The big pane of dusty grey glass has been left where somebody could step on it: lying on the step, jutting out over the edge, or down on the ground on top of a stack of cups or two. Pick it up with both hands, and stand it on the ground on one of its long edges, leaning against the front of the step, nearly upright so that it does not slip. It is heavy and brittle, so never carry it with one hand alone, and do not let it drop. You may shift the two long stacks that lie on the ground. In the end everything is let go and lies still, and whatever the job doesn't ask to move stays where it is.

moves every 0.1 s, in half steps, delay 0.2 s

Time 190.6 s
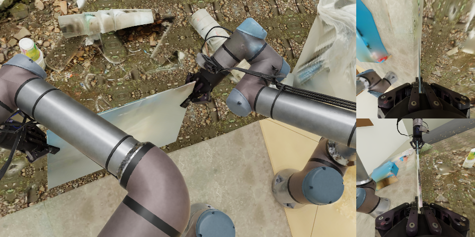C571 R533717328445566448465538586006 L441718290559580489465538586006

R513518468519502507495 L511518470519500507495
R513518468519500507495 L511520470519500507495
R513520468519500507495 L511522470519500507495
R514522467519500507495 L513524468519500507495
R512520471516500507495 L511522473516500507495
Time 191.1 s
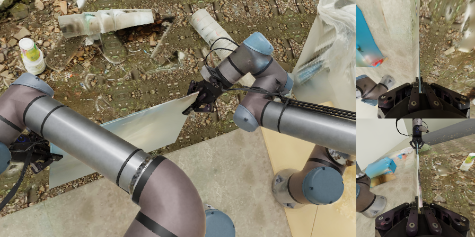C571 R535720323442568455464528589006 L443720285556583497464527589006

R514522470516500507495 L511522473516502507495
R513524468516500507495 L511524473516502507495
R514526467519500507495 L511528470516502507495
R511522473516500507495 L509524474514500507495
R512524471516500507495 L509526474515500506495
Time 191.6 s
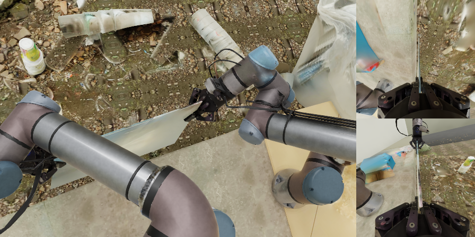C571 R537723319440570461463520591006 L444723281553585504463519591006

R511526473516500507495 L511528473516500507495
R511528470516500507495 L510530471516500507495
R509524474515500506495 L508526475514500507495
R509526474515500506495 L509528474514500507495
R511528473515500506495 L511530475514500507495
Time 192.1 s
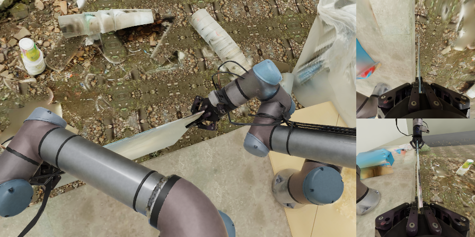C571 R539727314437571467463510592006 L446728276550586511463509592006

R511530473516500507495 L509532474515500506495
R511526475514500507495 L509528477512502505495
R511528475514500507495 L509530477512502505495
R511530475514500507495 L509532477514502507495
R511534475514500507495 L509534477515500506495
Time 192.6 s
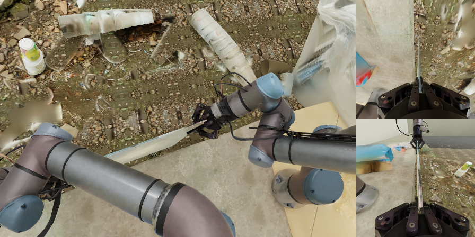C571 R541731310435571473463502593006 L448732273547586517463502593006

R509530479512500505495 L509530479512500505495
R509530479512502505495 L507532481512500505495
R509532479512502505495 L507534481512500505495
R509536477512502505495 L508536478512500505495
R507532481511500504495 L507532481511500504495
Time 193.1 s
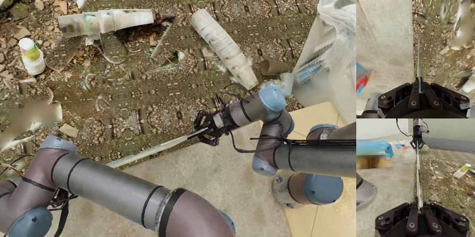C571 R542735307433571477463495593006 L449736270545586523463495593006

R507534481511500504495 L506534482511500504495
R507534484511500504495 L506534482509500505495
R507536484511500504495 L506536485509500505495
R507534484509500505495 L506536485508500504495
R505532488507500502495 L504536489507500502495
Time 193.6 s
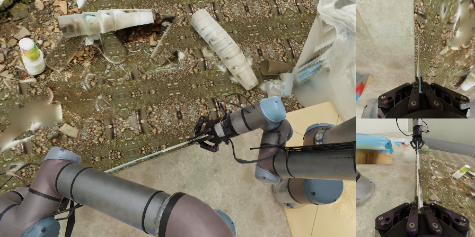C571 R543741304432571482463488592006 L450742266543586528463488592006

R504530492 L502534493
R503530495 L502532496
R500528497 L500530497
R502526499 L502528499
R502524499 L500526500
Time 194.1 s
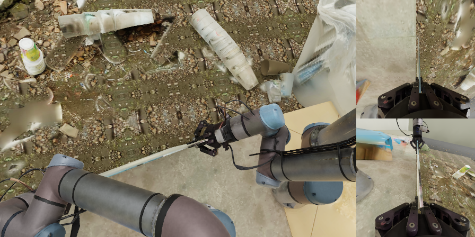C571 R544746302431570484463485592006 L451746265542585531463485592006

R500520500 L500524500
R500518500 L500522500
R500516500 L500520500
R500516500 L500518500
R500514500 L500518500
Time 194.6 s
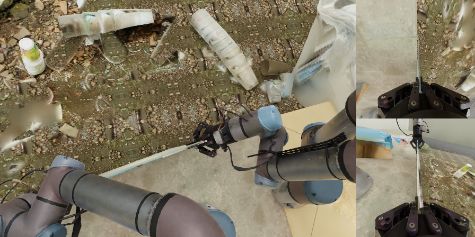C571 R544749302431570484463485592006 L451750265542585531463485592006

R500514500 L500516500
R500512500 L500516500
R502510499 L500514500
R502510499 L500514500
R502510499 L502512499
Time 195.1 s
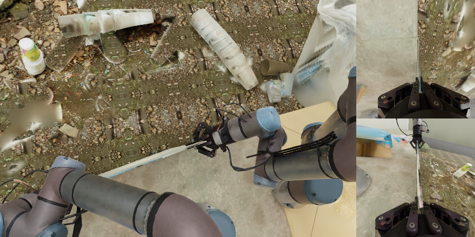C571 R544751302431570484463485592006 L451752265542585531463484592006

R502510499 L502512499
R502510499 L502512499
R502510499 L502512499
R502510499 L502512499
R502510499 L502512499
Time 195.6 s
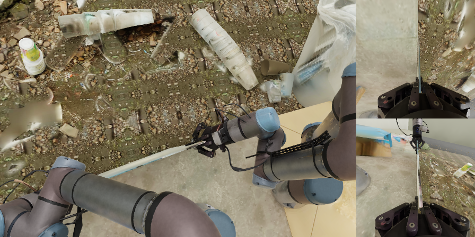C571 R544753302431570484464485592006 L451753265542585531463484592006

R502510499 L502512499
R502510499 L502514499
R502508499 L502512499
R503506497 L502510499
R503504497 L502508499
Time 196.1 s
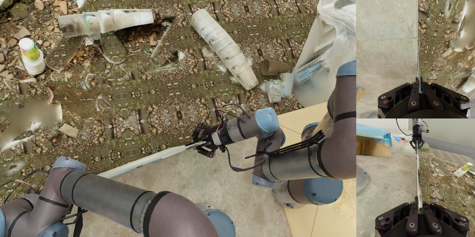C571 R544754302431570484464485592006 L451754265542585532463484592006

R502504496 L502506499
R500502497 L502506499
R502502496 L502504499
R502502496 L502504499
R502502496
R502502496
R502502496
R502502496
R502502496
R502502496
R502502496
R502502496500500500535 L502502499500502500535
R502502496500500500535 L502502499500502500535
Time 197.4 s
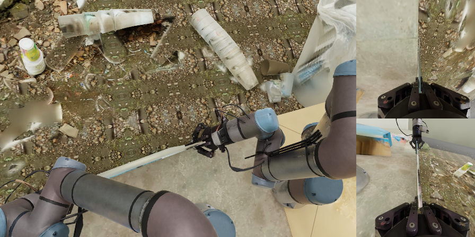C571 R544754302431570484464484592006 L451755265542585532463484592006

R502502496500500500535 L502502499500502500535
R502502496500500500535 L502502499500500500535
R500500500500500500527 L500500500500500500521
R501500502500500500512 L500500500500500500506
hold
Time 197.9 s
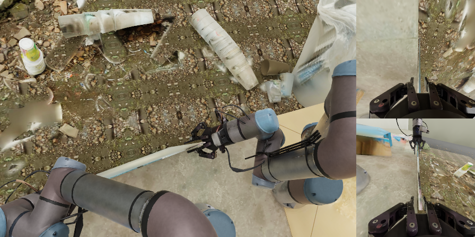C571 R544754302431570484464485592028 L451755265542585531464484592034

hold
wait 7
R510494502502500496500 L492492496498500504500
R518490506504502492500 L486484493496498508500
R526486509505502488500 L481476490495498512500
R532484510505502488500 L477470488494498515500
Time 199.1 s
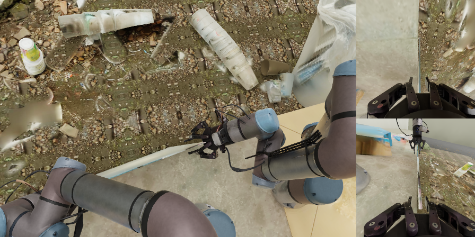C571 R544754302431570484464485592041 L451755265542585531464484592040

R532484510505502488500 L477470488494498515500
R530486508505502488500 L480474488495498512500
R528488508504502489500 L482478491496498511500
R526490507504502489500 L484480490495498509500
R524490506505502491500 L485480492496498508500
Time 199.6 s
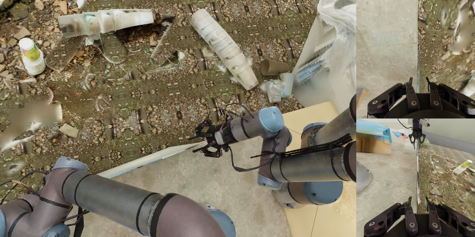C571 R548752303435575487464484592041 L447752263536589529464485592040

R522492505505502491500 L485482492496498508500
R519492505504500492500 L486482493496498508500
R519494505504500492500 L486484493498498510500
R517494504502500493500 L488484495498498507500
R515494506502500493500 L489486496498500507500
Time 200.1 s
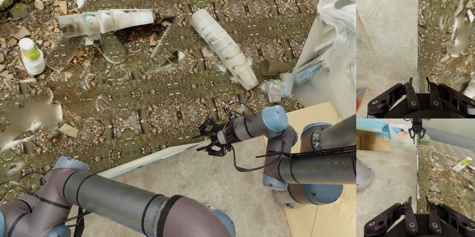C571 R552750304439578489464484592041 L445749262532591527463485592040

R514494504502502493500 L492488496498500507500
R512494505 L492488496
R509494505 L492490496
R508496504 L495490497
R507496502502500496500 L495492497498500504500
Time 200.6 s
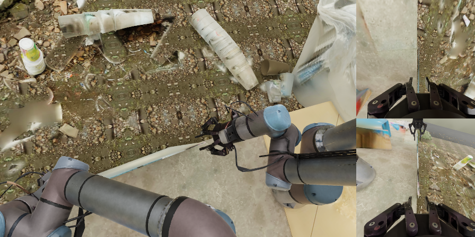C571 R554749305441580490463485592041 L444747261528592527464485592040

R507496502 L495492497
R508496504 L495492497
R507496502502500496500 L493492498498498504500
R505496503 L493492498
R505496503 L493490498
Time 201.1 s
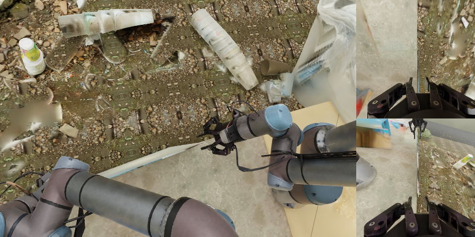C571 R555748305443581491463485592041 L443746260527593526464485592040

R505496503502502496500 L493490498500500506500
R505496503 L493490498
R508496504 L493492498
R507498502 L496494498
R504498502 L499496498
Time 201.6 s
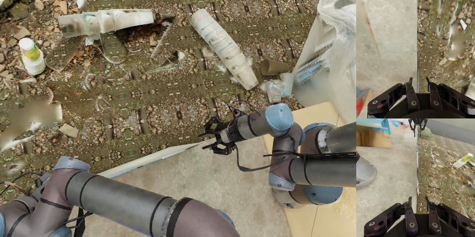C571 R556748306444582492463485592041 L442745260525593525464485592040

L499496498
hold
hold
hold
hold
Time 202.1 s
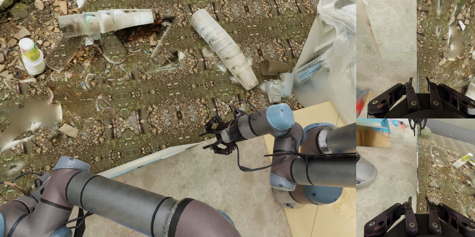C571 R557747306444583492464485592041 L442745260524594525464484592040

hold
hold
hold
hold
hold
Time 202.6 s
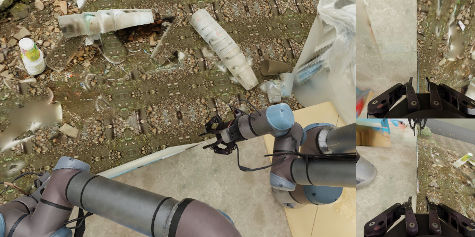C571 R557747306444583492464484592041 L442744260524594525464484592040

hold
hold
hold
hold
hold
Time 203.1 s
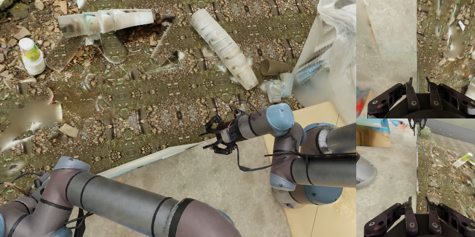C571 R557747306444583492464484592041 L442744260524594525464484592040

done
